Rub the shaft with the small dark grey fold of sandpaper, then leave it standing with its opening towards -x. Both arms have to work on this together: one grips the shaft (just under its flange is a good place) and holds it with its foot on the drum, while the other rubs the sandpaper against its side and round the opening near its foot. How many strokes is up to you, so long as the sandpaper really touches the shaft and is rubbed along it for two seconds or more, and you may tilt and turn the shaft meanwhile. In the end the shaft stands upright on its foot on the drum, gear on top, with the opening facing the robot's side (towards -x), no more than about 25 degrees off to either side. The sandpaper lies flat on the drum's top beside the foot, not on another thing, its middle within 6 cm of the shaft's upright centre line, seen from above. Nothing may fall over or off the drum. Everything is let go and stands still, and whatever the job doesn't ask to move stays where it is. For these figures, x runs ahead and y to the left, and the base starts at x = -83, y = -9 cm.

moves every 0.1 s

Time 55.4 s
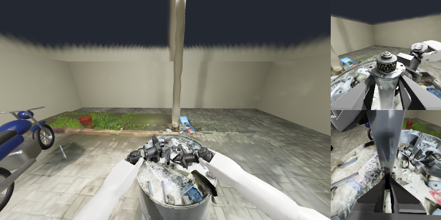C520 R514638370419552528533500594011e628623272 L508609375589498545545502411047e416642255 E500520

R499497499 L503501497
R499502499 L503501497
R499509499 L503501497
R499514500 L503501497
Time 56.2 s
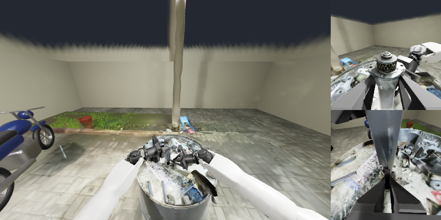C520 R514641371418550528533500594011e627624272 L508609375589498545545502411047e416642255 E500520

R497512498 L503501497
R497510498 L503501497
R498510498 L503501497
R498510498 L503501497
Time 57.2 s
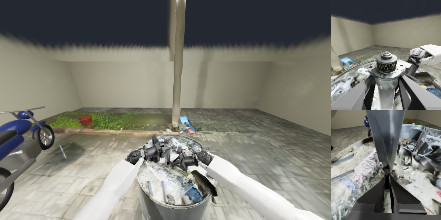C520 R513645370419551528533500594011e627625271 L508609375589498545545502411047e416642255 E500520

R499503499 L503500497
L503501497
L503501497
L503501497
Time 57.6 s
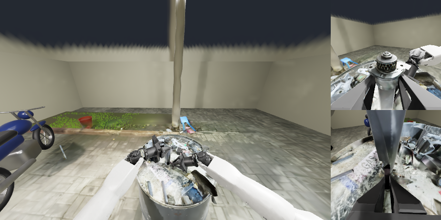C520 R513646370419551528533500594011e627625270 L508609375589498545545502411047e416642256 E500520

L503501497
L503501497
L503501497
R500498500 L503501497
R500498500 L503501497
R500498500 L503501497
L503501497
R500498500 L503501497
R500498500 L503501497
R500498500 L503501497
R500498500 L503501497
L503501497
L503501497
L503501497
L503501497
R507498495499503498490 L503501497
R514498490497507496490 L503501497
R515499486497509495490 L503501496499509500490
R517500490497510494490 L504501495499517500490
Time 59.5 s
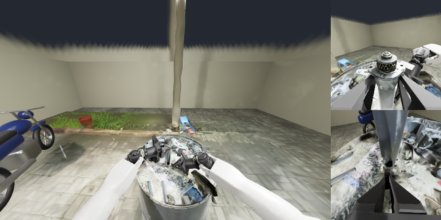C520 R516647367425556534542501591011e629627267 L508609374592498538538503408047e416641258 E500520

R508501493497509494490 L503500497498521500490
R500500496497508495490 L502500497498521500490
R494499500498508496490 L502499497499520500490
R490499500498507497490 L502498497499518500490
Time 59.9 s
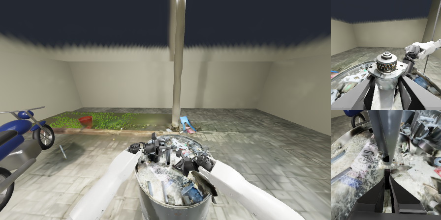C520 R517649366435563541553500585011e627629265 L508609373599498512512502401047e416635268 E500520

R491499499498505498490e496497507 L503497498499512501490
R495500500499503499490e503490508 L503496497500513500490
R500499503 L502495496500517499490
R506495508 L502495497500513500490
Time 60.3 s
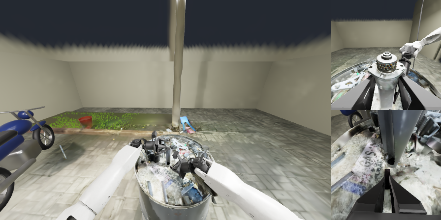C520 R513650364436565542556502583011e626629267 L508609373600499493493501400047e418630276 E500520

R504500504 L503494498500513500490
R503503503e508489505 L502493496501517499490
R503503503e509486506 L503492497500513499490
R506498503 L503493498501506499490
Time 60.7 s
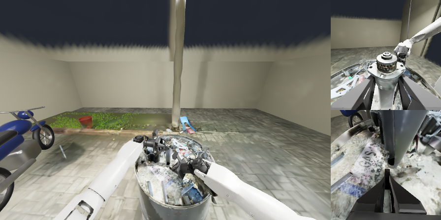C520 R512651365436564542556501583011e627627268 L509609373598500478478500402047e422626283 E500520

R508497505 L502493497501503498490
R505497502 L502493496
R504497502 L503493496
R504497502 L503493496
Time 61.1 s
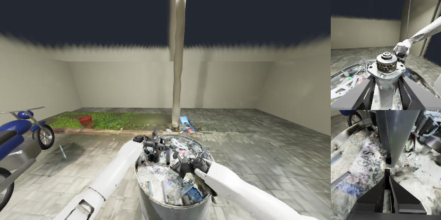C520 R513652365437565543556501583011e628626269 L508609373597500477477500403047e422626284 E500520

R503497501 L503493497
R502498501 L503494497
R501498501 L502494498
R500498501 L501495498
R500498501 L501496499
L501496499
L501496499
L501496499
L501496499
L501496499
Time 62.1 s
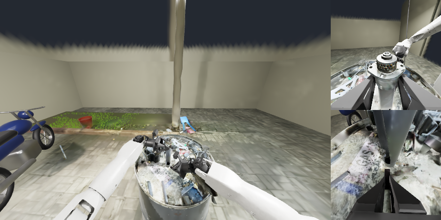C520 R514652365437565543556501583011e628626269 L509609373597500476476500403047e422626284 E500520

L500496500
L500497500
L500497500
L500497500
L500497500
L500497500
L500497500
L500497500
R500498500 L500498500
L500498500
R501498500500500500518 L500498500501500500540
R500498500500500500518 L500498500501499500540
R500498500500500500516 L500499500500499501540
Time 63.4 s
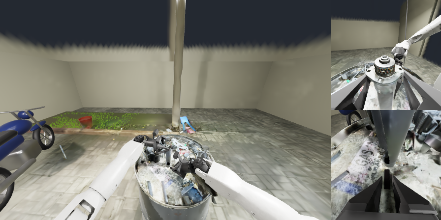C520 R514652366437565543556501583026e628626269 L510608371597498475475501403079e423626284 E500520

R499497499 L498503502500499502519
R500497499 L497503503
R499498499 L498501503
R500498500
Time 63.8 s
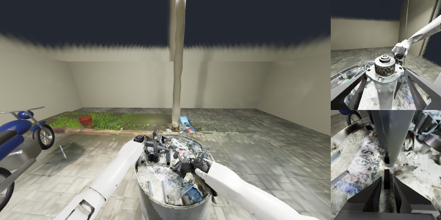C520 R514652366437565543556501583028e628626269 L509608372597499475475501403089e422626284 E500520

R500498500
R502488499 L488498503
R505479497 L478496506
R513473496 L471497508
R520472497e524475501 L469494509
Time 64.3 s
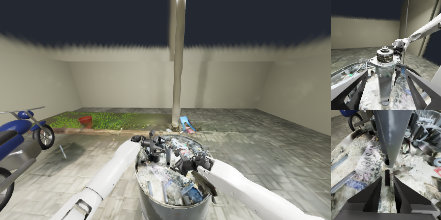C520 R516645364436565542556502583028e631623268 L502610374597500476476500403089e420624283 E500520

R527474497e530470500 L474492508e483484503
R531474500 L479493506e484484503
R527477501 L481494505
R516487498 L487494504
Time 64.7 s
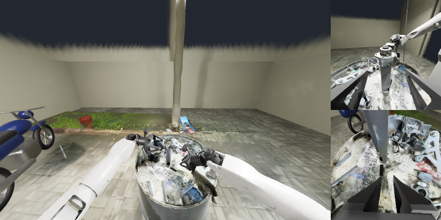C520 R527636364438565544557500582028e641614267 L493609376597500476476500403089e415620284 E500520

R512491496e516479500 L491495502
R510491496e516476501 L492494502e491489502
R514487500 L492495502e489487502
R514483505 L490495503
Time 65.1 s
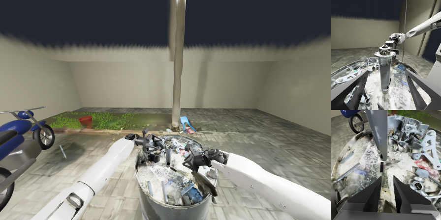C520 R531633363437565543557501582028e646608267 L491609376597500475475500403089e412618285 E500520

R508491501 L491495504
R505495498e509483501 L494495502
R505495497e510481502 L495495501
R509490501 L495495501e491489502
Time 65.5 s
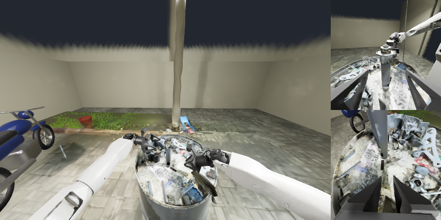C520 R533633361437566541556502583028e648604267 L489608377597500476476500403089e411617285 E500520

R510486505 L495495502e490487502
R505494501 L494494502
R501498499e503492501 L496494502
R499499498e502493502 L499496501
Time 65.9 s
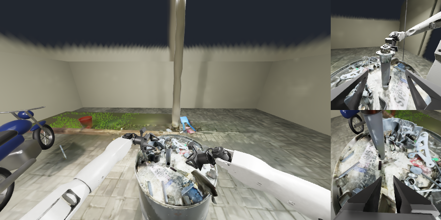C520 R535631362437565542557501582028e650602267 L488608377597500476476500403089e409614285 E500520

R500497500 L501496500
R501495502 L501496500
R500496501 L500496500
L500497500
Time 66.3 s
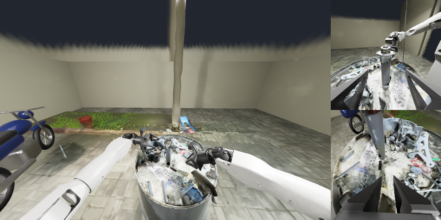C520 R535631362437565542557501582028e650601267 L488608377597500476476500403089e409614285 E500520

L500497500
L500498500
hold
hold
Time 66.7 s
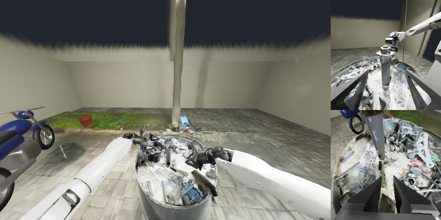C520 R535630362437565543557501582028e650601267 L488607377597500476476500403089e409614285 E500520

hold
hold
hold
hold
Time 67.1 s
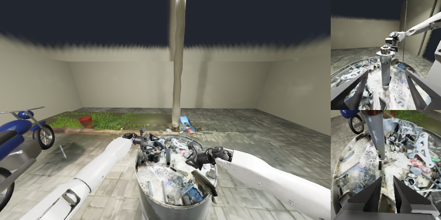C520 R535630362437565543557501582028e650601267 L488607377597500476476500403089e409614285 E500520

hold
hold
hold
hold
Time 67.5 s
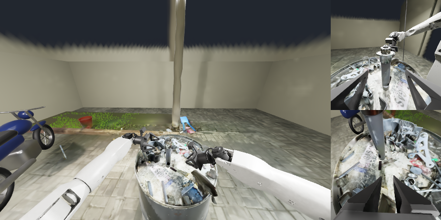C520 R535630362437565543557501582028e650601267 L488607377597500476476500403089e409614285 E500520

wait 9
L500498500
done
